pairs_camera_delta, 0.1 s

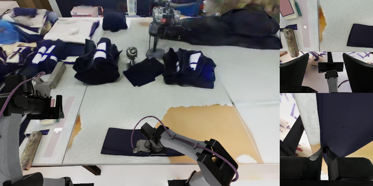R 125 339 800, 1 63 77, -3 -77 63, 9. L -399 103 635, 0 15 99, 100 -1 0, 87. Camera 883, 0 -63 -77

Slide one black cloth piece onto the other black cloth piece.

R: position x=+4 y=+9 z=+2 rotation rx=-0.7 ry=+1.8 rz=+0.4 grip=-9 | L: position x=+0 y=+0 z=+0
